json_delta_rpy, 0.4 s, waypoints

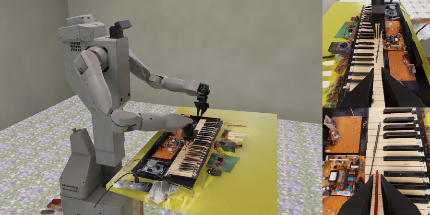R 591 15 58, 2 59 -81, 100 -4 0, 18. L 601 222 157, -3 -74 -67, -100 4 0, 18. Camera 942 -1718 927, -29 89 -34, 95 31 0

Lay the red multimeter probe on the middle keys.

{"right": {"position": {"x": -3.7, "y": -23.5, "z": 58.0}, "rotation": {"roll": -0.1, "pitch": -0.7, "yaw": -0.1}}, "left": {"position": {"x": 0.2, "y": 0.3, "z": -0.4}, "rotation": {"roll": -0.1, "pitch": 0.5, "yaw": 0.0}}}
